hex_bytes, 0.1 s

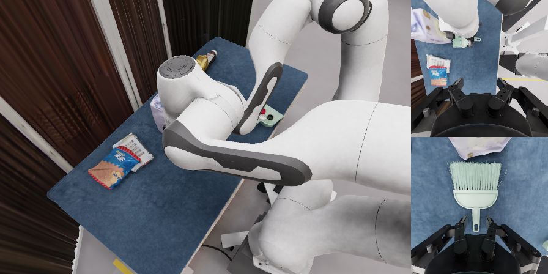R 3 899 534, 1 100 1, 61 -1 79, 48. L -52 637 365, 0 100 2, 83 1 -55, 85. Camera 936, 0 83 55, 100 0 0

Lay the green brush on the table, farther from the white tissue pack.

7FE7F982F8008008006ED800800800800800800004
